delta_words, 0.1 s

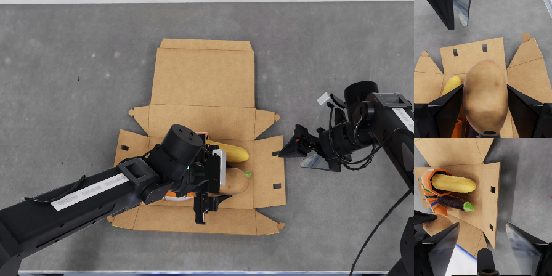R 175 758 337, -64 77 2, 77 64 -5, 65. L 33 758 289, 69 70 19, -3 28 -96, 56. Camera 848, -1 89 46, 100 1 0

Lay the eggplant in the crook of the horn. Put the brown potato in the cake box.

R open 1 L right 3 up 3 near 6 cw 1 tipright 1 close 41
